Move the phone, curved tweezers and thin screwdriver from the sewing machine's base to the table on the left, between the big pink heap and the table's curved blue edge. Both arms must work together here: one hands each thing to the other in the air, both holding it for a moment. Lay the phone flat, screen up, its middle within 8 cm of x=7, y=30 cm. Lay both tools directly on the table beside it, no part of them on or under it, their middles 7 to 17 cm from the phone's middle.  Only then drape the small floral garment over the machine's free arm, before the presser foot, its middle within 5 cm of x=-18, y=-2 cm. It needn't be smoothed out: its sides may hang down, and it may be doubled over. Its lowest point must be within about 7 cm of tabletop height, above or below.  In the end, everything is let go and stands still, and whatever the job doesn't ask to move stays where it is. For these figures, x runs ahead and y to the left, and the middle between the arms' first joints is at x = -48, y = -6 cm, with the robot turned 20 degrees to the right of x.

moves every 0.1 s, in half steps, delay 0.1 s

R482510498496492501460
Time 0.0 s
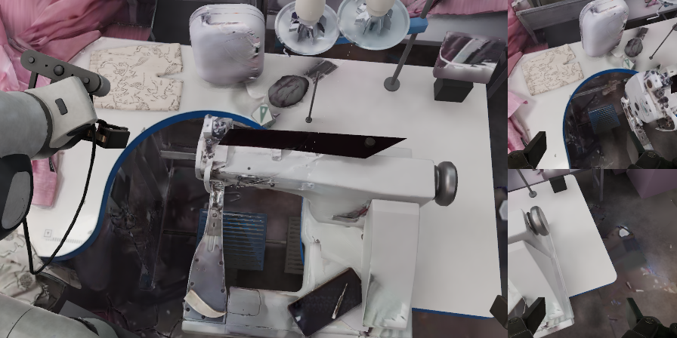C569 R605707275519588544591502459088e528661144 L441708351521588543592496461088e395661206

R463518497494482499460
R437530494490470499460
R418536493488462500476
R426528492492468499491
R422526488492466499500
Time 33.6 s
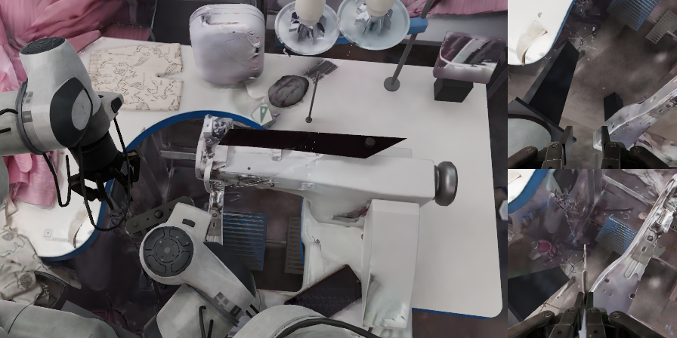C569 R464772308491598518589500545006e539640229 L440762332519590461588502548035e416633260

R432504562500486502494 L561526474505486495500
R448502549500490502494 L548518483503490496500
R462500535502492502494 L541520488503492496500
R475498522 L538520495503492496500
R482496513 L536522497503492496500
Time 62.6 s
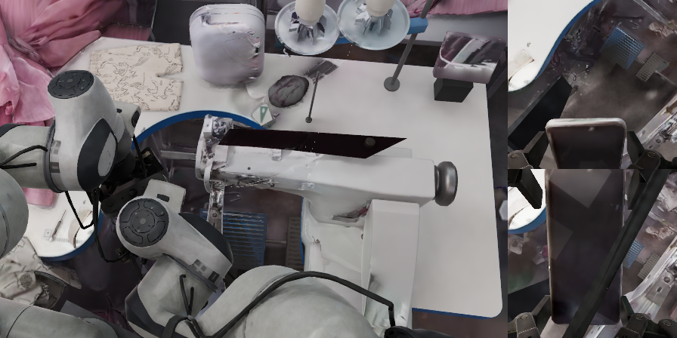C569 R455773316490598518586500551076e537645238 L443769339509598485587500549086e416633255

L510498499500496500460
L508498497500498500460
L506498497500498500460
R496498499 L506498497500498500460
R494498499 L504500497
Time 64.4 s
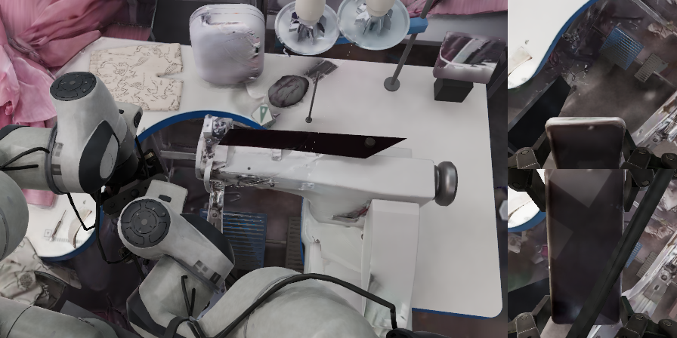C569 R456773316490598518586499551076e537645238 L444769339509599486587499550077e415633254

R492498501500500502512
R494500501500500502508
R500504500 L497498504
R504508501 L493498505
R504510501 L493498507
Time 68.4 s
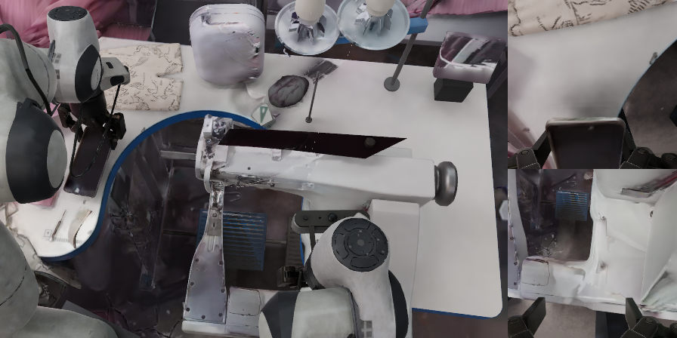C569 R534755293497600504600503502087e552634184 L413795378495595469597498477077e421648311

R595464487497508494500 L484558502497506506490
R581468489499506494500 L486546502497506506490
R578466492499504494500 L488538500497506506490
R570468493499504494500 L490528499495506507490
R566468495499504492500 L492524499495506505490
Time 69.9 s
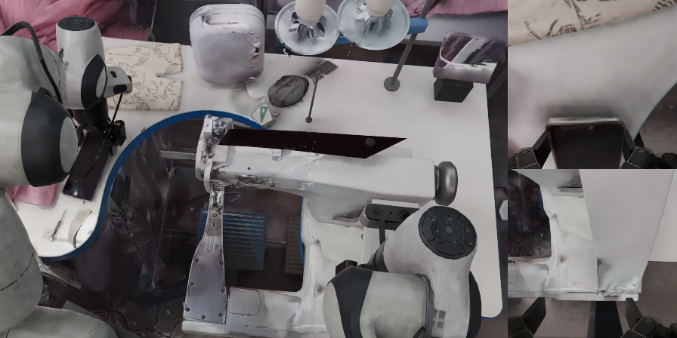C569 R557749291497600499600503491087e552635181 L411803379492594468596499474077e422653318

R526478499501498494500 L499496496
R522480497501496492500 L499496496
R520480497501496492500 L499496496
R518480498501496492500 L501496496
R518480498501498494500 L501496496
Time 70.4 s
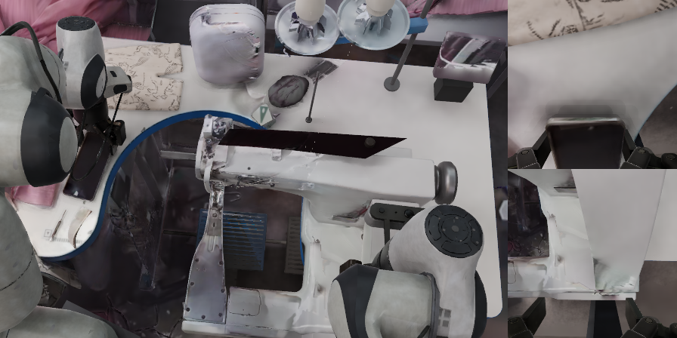C569 R558749291498600499600502491087e552635180 L411803379492594468597500474077e421653317

R514482498 L501496496
R510486499 L501496496
R506492499 L499496496
L499496496
L499498496
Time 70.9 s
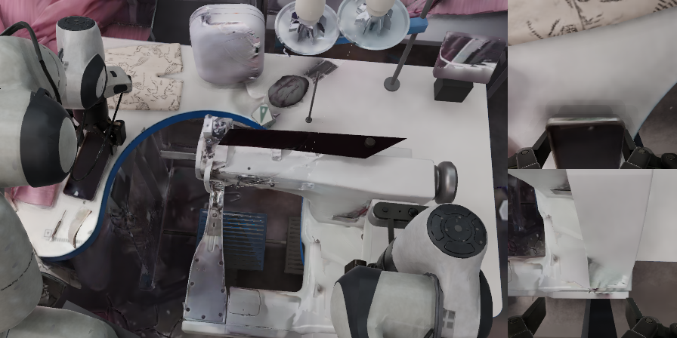C569 R560746291500600500600500492087e552636179 L411803379492594468597500474077e421653317

R500504500
R500506500
R500506500
R500506500
R500506500
R500506500
R500506500
R500504500
R500504500
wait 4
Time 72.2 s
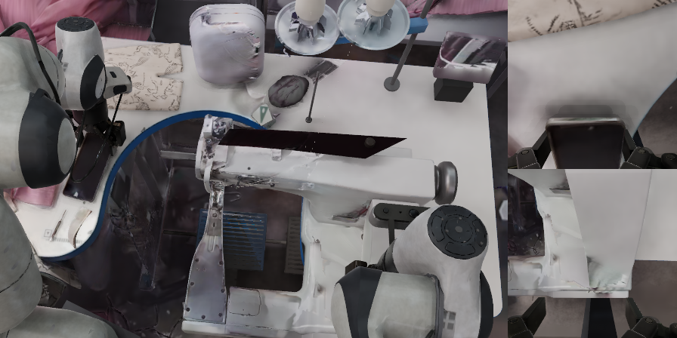C569 R560746291500600500600500492087e552636178 L411803378492594468597500474077e421652317

hold
L500500502498500500514
L500500502498500500512
L500500502498500500512
L500500502498500500507
hold
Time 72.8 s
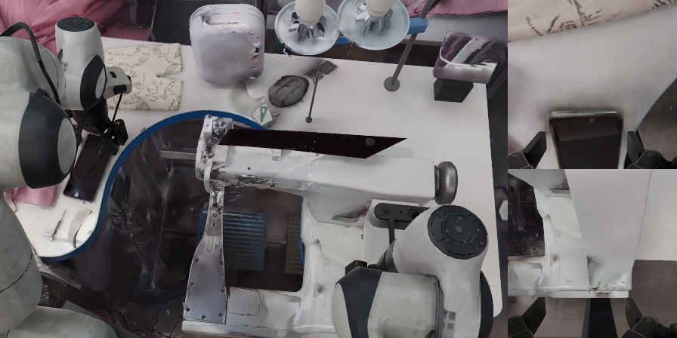C569 R560746291500600500600500492087e552636178 L411803378492594468597500474088e421652317

hold
hold
hold
hold
L500504500
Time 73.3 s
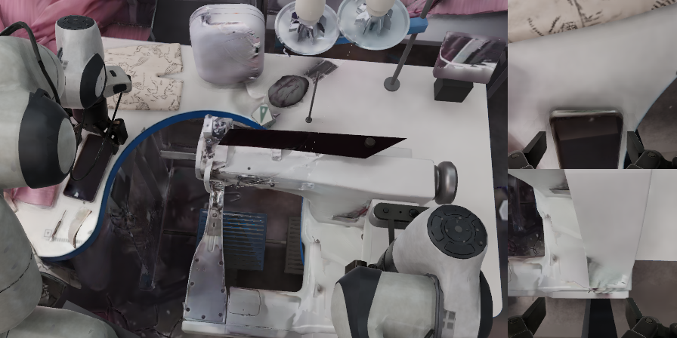C569 R560746291500600500600500492087e552636179 L411802378492594467597500474088e421652317

L500504500
L503476504
L505448507
L512420517504490501500
L519396522508482501500
L523408523510468501500
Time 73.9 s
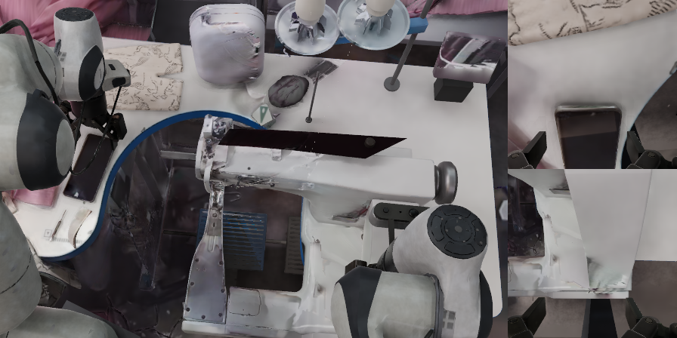C569 R560746291500600500600500492087e552636179 L411795381492594467598501478088e421651315

L527428521512458500500
L531458520514450498460
L535478518514446496460
L533490520514446496460
L532496526516446496470
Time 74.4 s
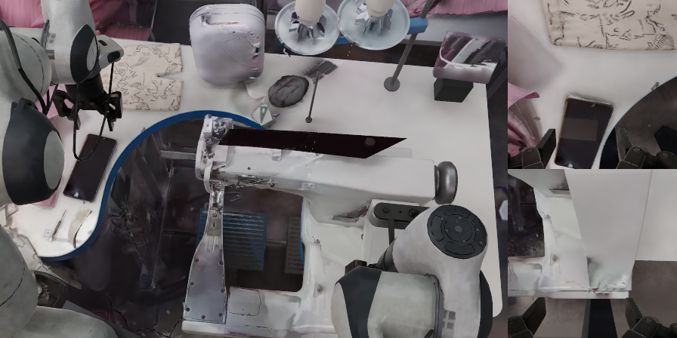C569 R560746291500600500600500492087e552636179 L414786386497596472600505506056e421647310

L532496528518446498484
L532496528518444498495
L532496526518444498500
L531496524518444498500
L529496522518444498500
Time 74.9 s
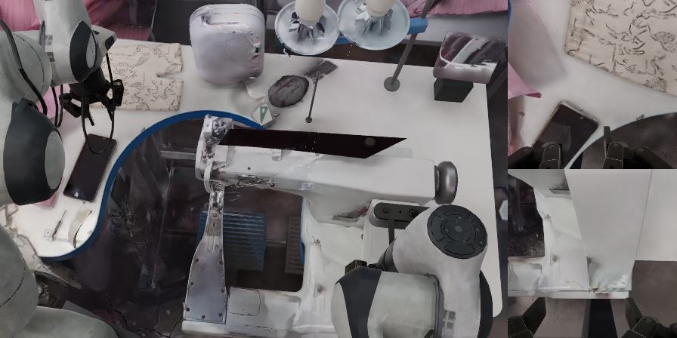C569 R560746291500600500600500492087e552636179 L417786392503598481592505539040e421647309

L529496520518444496500
L529496518518444496500
L527494519518444498500
L527492519518444498500
L527490519518444498500
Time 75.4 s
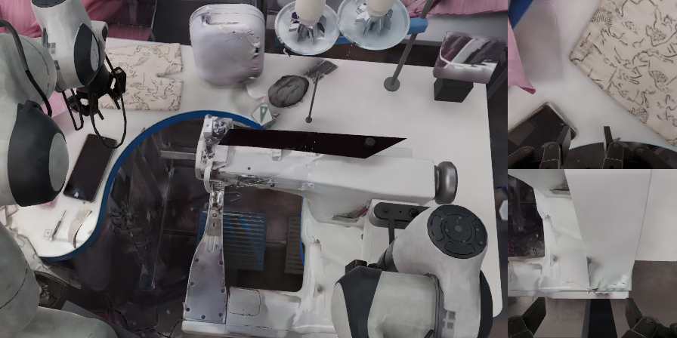C569 R560746291500600500600500492087e552636179 L420787397506600492573501568040e422647309

L526490517518444498500
L524490515518444498500
L524490515518444498500
L522490515518444498500
L522492515518444498500
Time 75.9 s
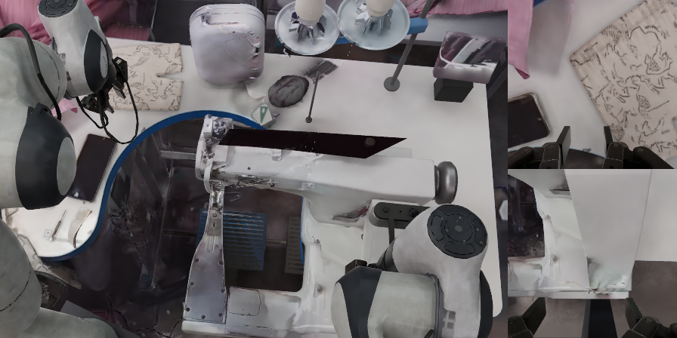C569 R560746291500600500600500492087e552636179 L423787403505600503547495588040e425647309

L520494515516444498500
L520504517516446498500
L519514520518446498500
L514534514514456498500
L507548509510468497500
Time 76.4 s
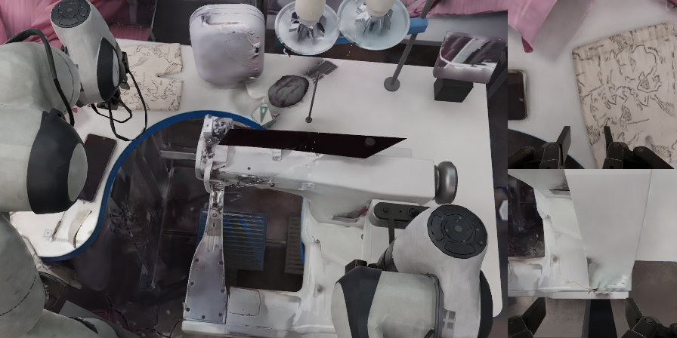C569 R560746291500600500600500492087e552636179 L427787407501599513517487598040e428648309

L501554506508478499500
L497550506508484499500
L499538508506486499500
L503528506506490497500
L507522507506492497500
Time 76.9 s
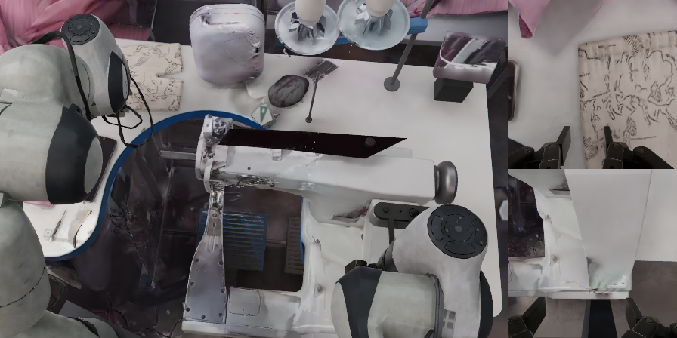C569 R560746291500600500600500492087e552636179 L427796407500599514509486599040e431651314

L507518509506494497500
L505520509506494497500
L503522510506494497500
L501520510506494497500
L499514510506496497500
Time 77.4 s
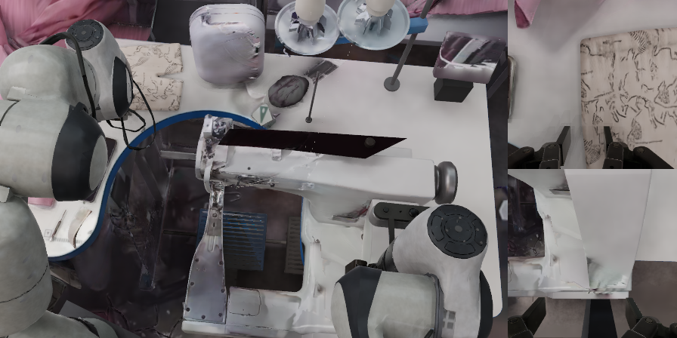C569 R560746291500600500600500492087e552636179 L428799407500599514507486599040e431653315

L499508510504496497500
L499504510504496497500
L499502508504496497500
L499502506504496497500
L499502506
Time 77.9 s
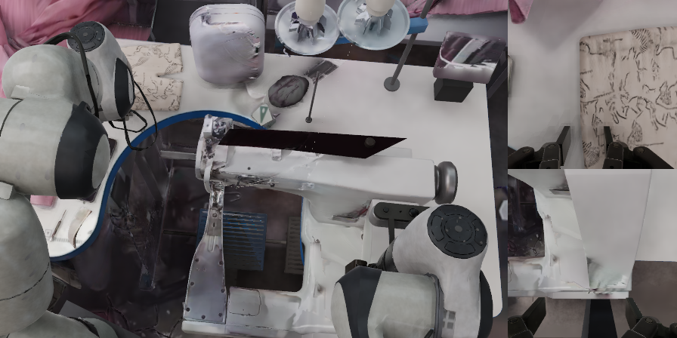C569 R560746291500600500600500492087e552636179 L428800407500599515505485599040e432653316

L499502504
hold
hold
hold
hold
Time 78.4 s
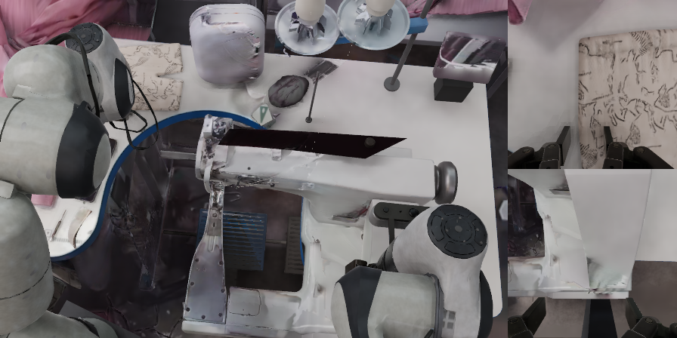C569 R560746291500600500600500492087e552636179 L427800408500599516505484599040e432654316

hold
L502500500500500500460
L502500500500500500460
L500500500500500500462
L500500500500500500477
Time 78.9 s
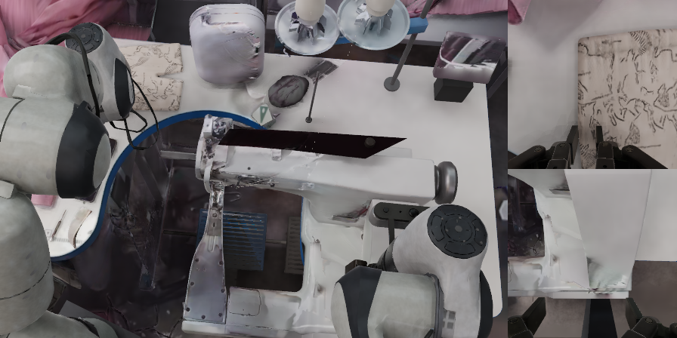C569 R560746291500600500600500492087e552636179 L427800408500599516505484599009e432654316

L500500500500500500491
L500500500500500500491
L500500500500500500491
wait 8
L502476500
L504452499
L506408497
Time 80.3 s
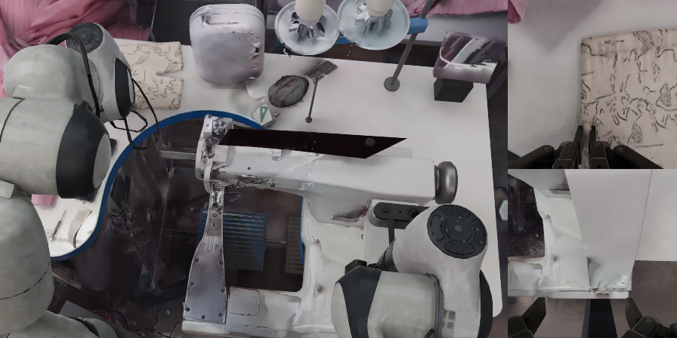C569 R560746291500600500600500492087e552636179 L428799409500599517506483598009e432652314

L509370491
L510340483
L509324475496500501491
L507324459492510501491
L503330445488518504491
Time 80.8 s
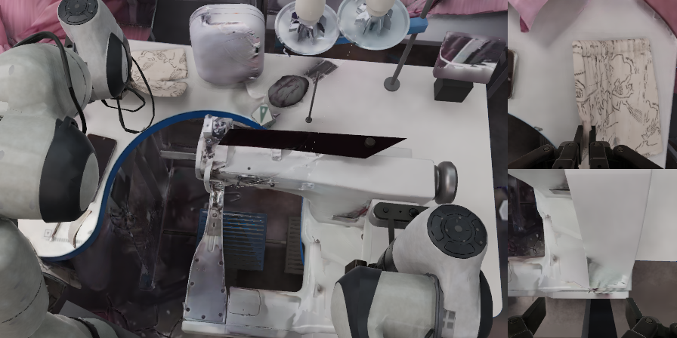C569 R560746291500600500600500492087e552636179 L432775411502598517509483598009e430644303

L501348433485528506491
L498362428483536508491
L496384424483544510491
L492402422483548512491
L489422417482548515491
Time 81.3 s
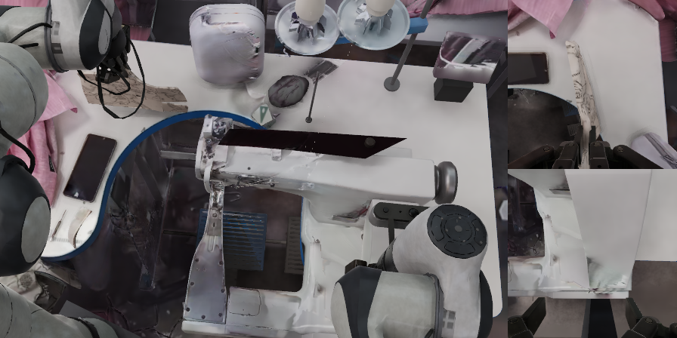C569 R560746291500600500600500492087e552636179 L435750400504600507532492594009e422636287

L488434413482548517491
L487446405484550518491
L486454399486550518491
L483468420490534515491
L480478414492532515491
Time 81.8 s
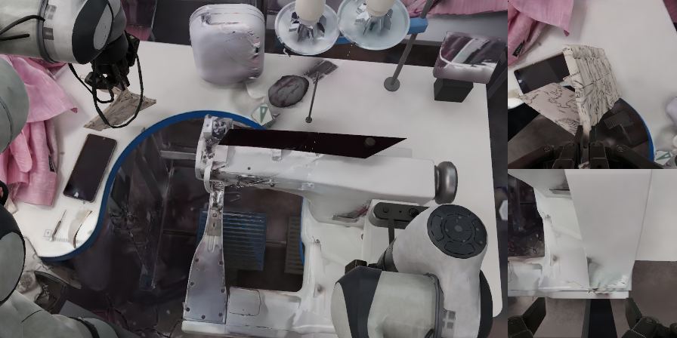C569 R560746291500600500600500492087e552636179 L438742386499600496560504580009e418634279

L477484404492536517491
L474486415492530517491
L477486406494532519491
L477486400494534519491
L476486408496532519491
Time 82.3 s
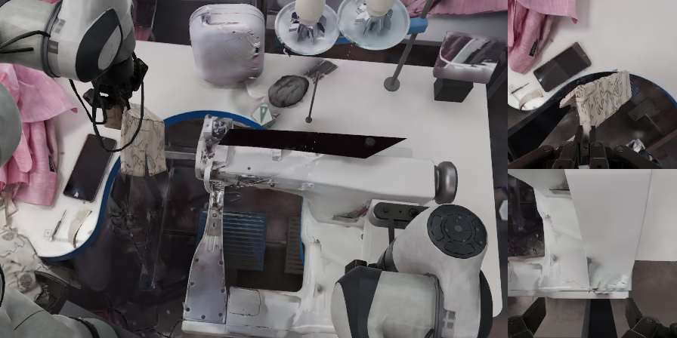C569 R560746291500600500600500492087e552636179 L439742372492599490574513566009e415633271

L475488402496532519491
L473488401497534521491
L471488407499532520491
L473490403501532520491
L471492401501534522491
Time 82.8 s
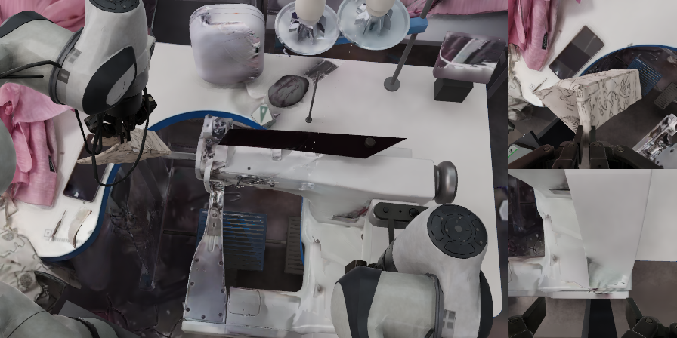C569 R560746291500600500600500492087e552636179 L441742356482598487585522548009e410633262

L469492403503532522491
L471492401503532522491
L469492401505534524491
L469492403505534524491
L467494406507534523491
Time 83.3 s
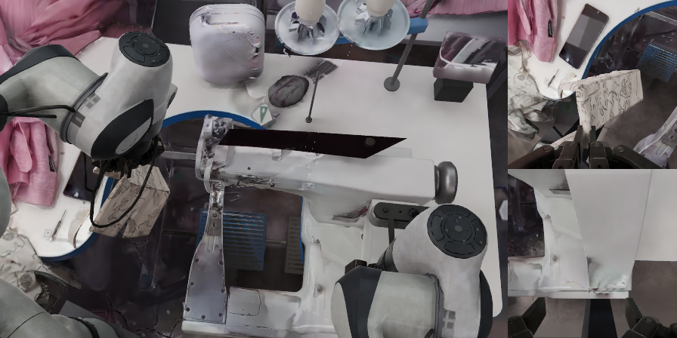C569 R560746291500600500600500492087e552636179 L442744338471595488591531528009e404635251

L467494406507534523491
L466494410509534523491
L470496413509534523491
L475500417509532523491
L479502416509532523491
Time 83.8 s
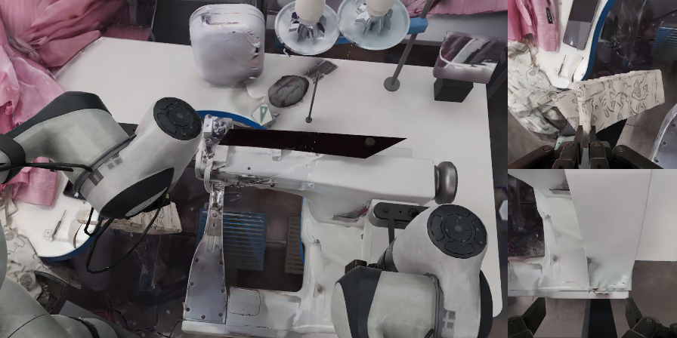C569 R560746291500600500600500492087e552636179 L443746319460591493591541507009e397638243

L494512424509528519491
L511522430508522517491
L520526439508516515491
L535534457510508513491
L547544476510502511491
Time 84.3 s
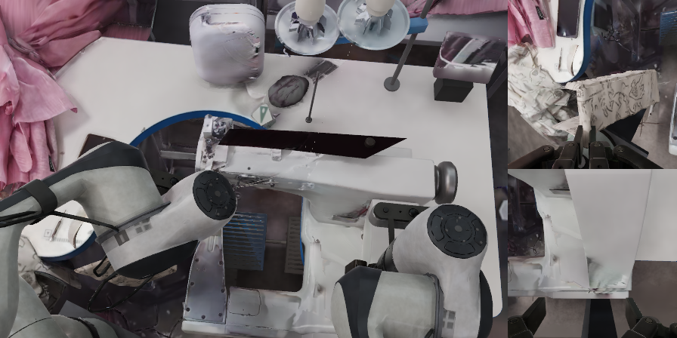C569 R560746291500600500600500492087e552636179 L448751305452588502587548490009e395639242

L547544490509498509491
L554548495507494509491
L566550497505492505491
L570552497504494501491
L576558494502494500491
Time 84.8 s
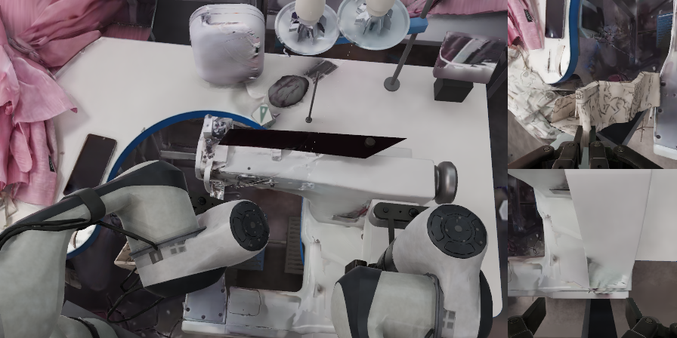C569 R560746291500600500600500492087e552636179 L459758303451587505586550490009e405635248

L576558494502494498491
L559540500504494499491
L563536504504492497491
L569534503505492493491
L553524505505492495491
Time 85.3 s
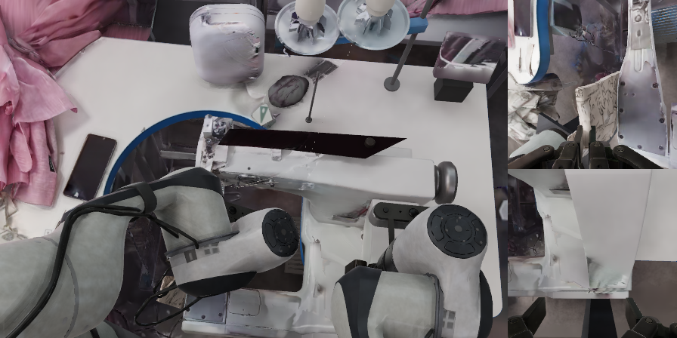C569 R560746291500600500600500492087e552636179 L472768301455589503589545489009e419633258

L557528504505494495491
L563534504505494493491
L551526503505494495491
L557532504505494495491
L563538506505494495491
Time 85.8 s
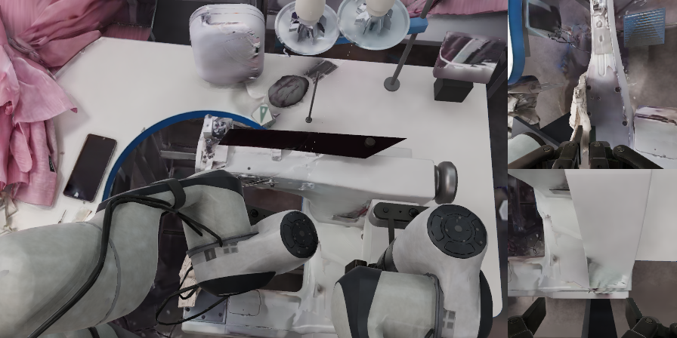C569 R560746291500600500600500492087e552636179 L483773301460592502591540489009e428633264

L549528508506494497491
L554534509506494499491
L558534512506494499491
L546528514506496499491
L547528516508498499491
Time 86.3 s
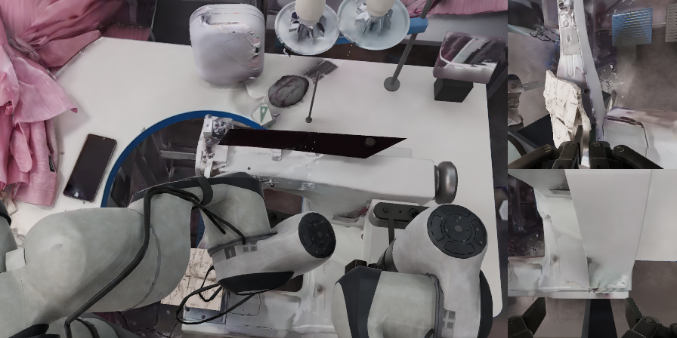C569 R560746291500600500600500492087e552636179 L494780300464593500593536490009e436635270

L543526518508498499491
L539524521510498499491
L533520522510498501491
L525516523510500503491
L521514521510500503491
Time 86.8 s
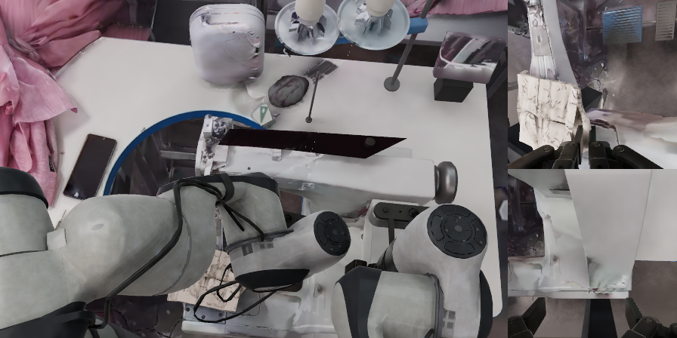C569 R560746291500600500600500492087e552636179 L501784300466594498594534491009e443638275

L517512522512500500491
L517510522512500500491
L515508520512500500491
L515508520512500502491
L511508521512500502491
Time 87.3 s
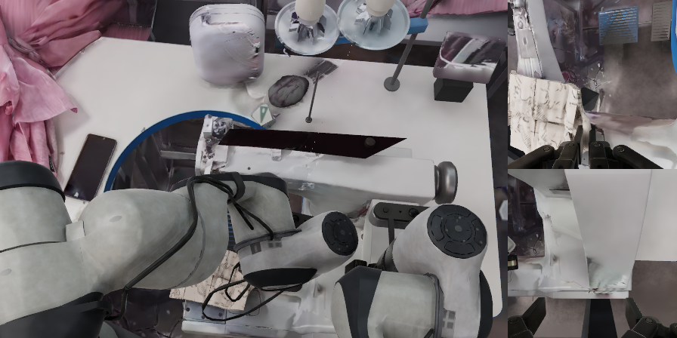C569 R560746291500600500600500492087e552636179 L505786301467594498594533491009e446639277

L507506519510500503491
L503504520510500503491
L501502520510500503491
L499500520510500503491
L499500520512500502491
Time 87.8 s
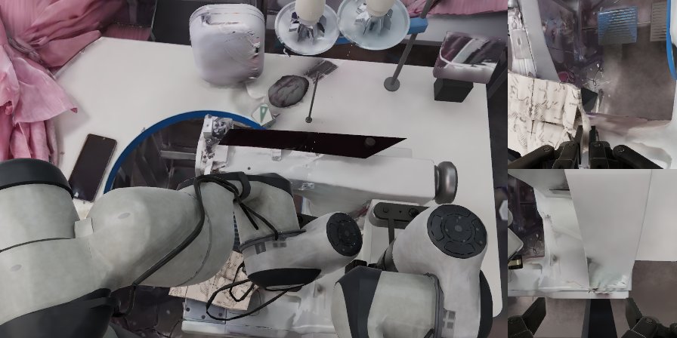C569 R560746291500600500600500492087e552636179 L506787301466594499594533491009e448640278

L496500517510500501491
L497500510506500501491
L499500506
L499500504
hold
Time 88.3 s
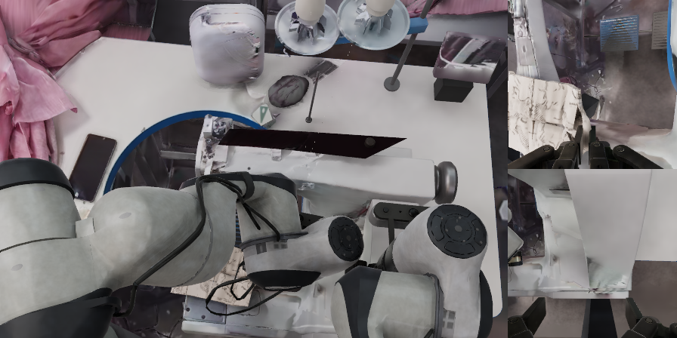C569 R560746291500600500600500492087e552636179 L506787303466594503594534492009e448640278

hold
hold
L498500500500500500523
L498500500500500500523
L498500500500500500523
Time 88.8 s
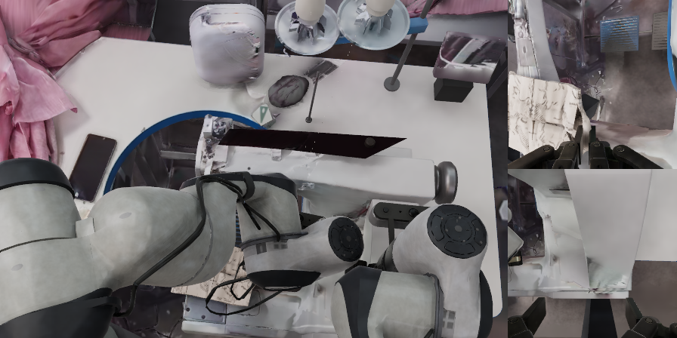C569 R560746291500600500600500492087e552636179 L506787303466594503594534492020e448640278

L498500500500500500512
hold
hold
hold
hold
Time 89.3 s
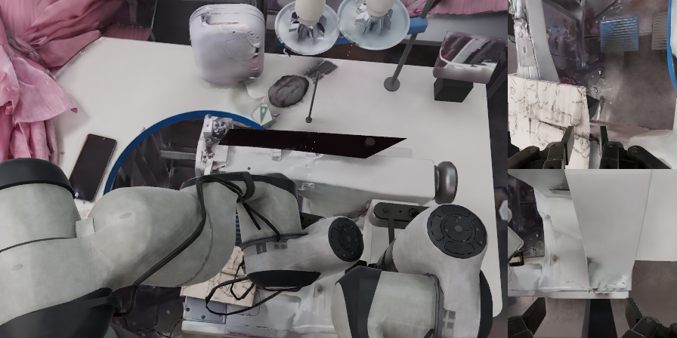C569 R560746291500600500600500492087e552636179 L506787303466594503594534492032e448640278

hold
hold
hold
L504476499
L508452499
L506414497499500492500
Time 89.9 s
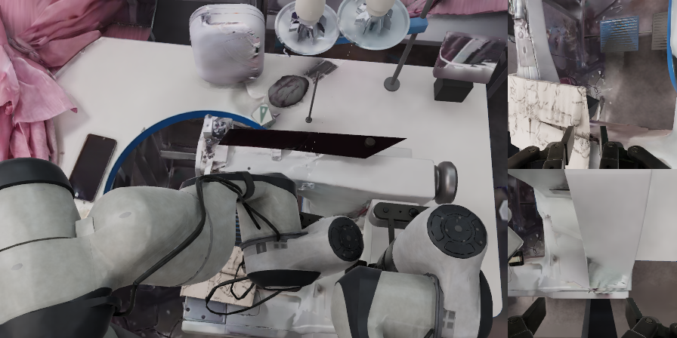C569 R560746291500600500600500492087e552636179 L506787303466594503594534492032e446639277

L501380494498500484500
L488362487496500470500
L473358481495500460500
L457370478494502456500
L451386478494502454500
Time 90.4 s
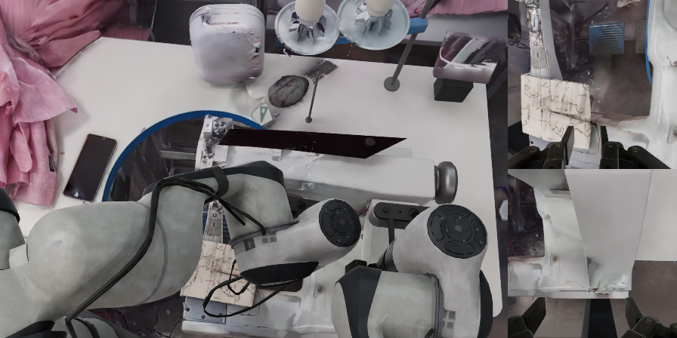C569 R560746291500600500600500492087e552636179 L509767304480598502598520493032e432635267

L457412480495502460500
L467432480495502464500
L481456478495502474500
L493476477494502483500
L501488476492504487500
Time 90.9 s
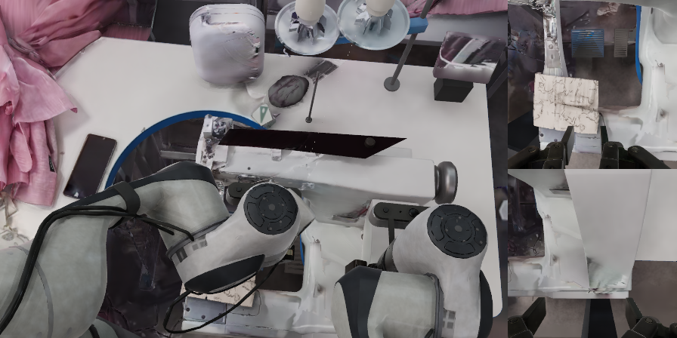C569 R560746291500600500600500492087e552636179 L502756304495600504600505494032e412634253

L507492477490504489500
L509492477491504491500
L509492477491504491500
L508492481493502493500
L502492488497502494500
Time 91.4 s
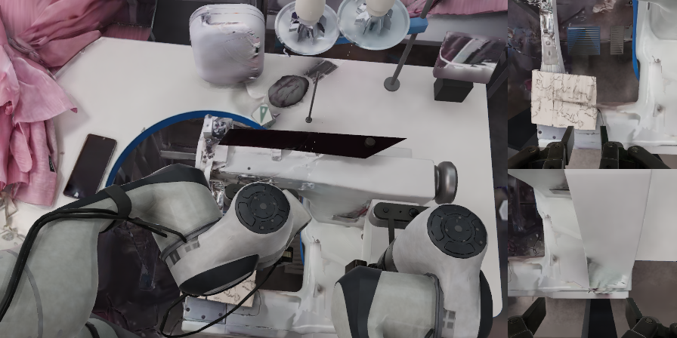C569 R560746291500600500600500492087e552636179 L503756302498600501600502492032e410634252

L499492494
L498494498
L498498498
L498500500
hold
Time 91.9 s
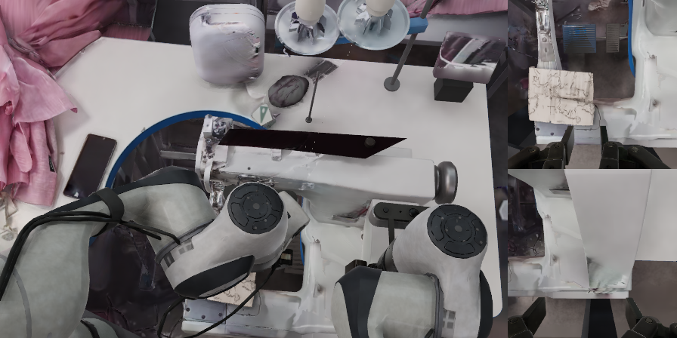C569 R560746291500600500600500492087e552636179 L503754301500600501600500492032e408634251

hold
hold
hold
hold
hold
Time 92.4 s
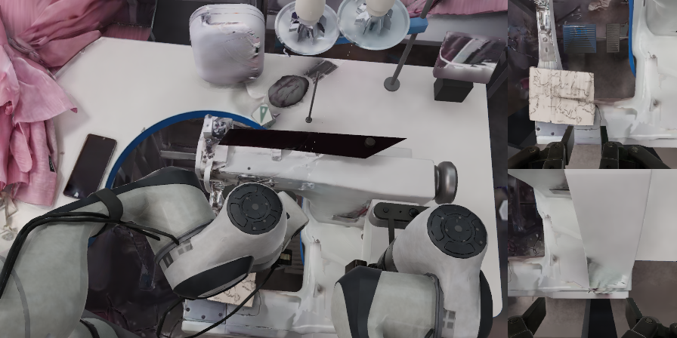C569 R560746291500600500600500492087e552636179 L503755301500600501600500492032e408634251

hold
hold
hold
hold
hold
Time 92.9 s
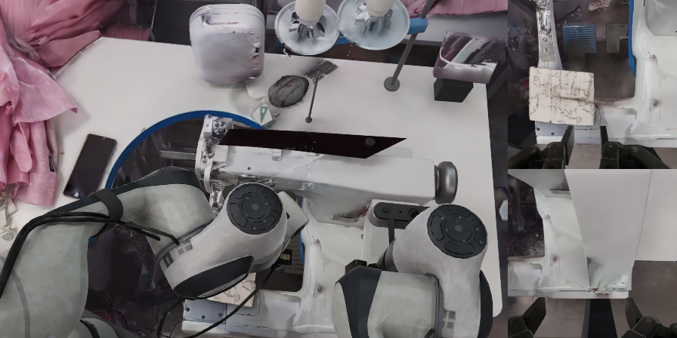C569 R560746291500600500600500492087e552636179 L503755301500600501600500492032e408634251

hold
hold
hold
hold
hold
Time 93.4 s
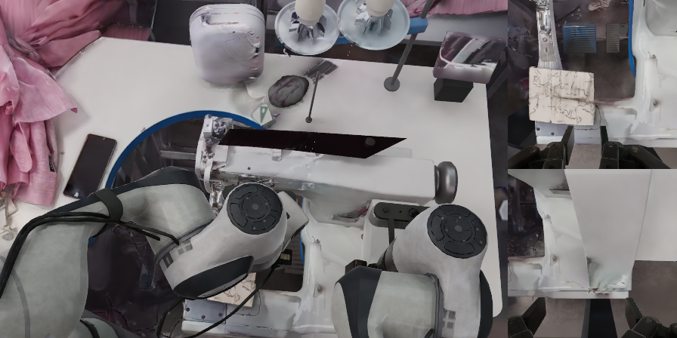C569 R560746291500600500600500492087e552636179 L503755301500600501600500492032e408634251

done
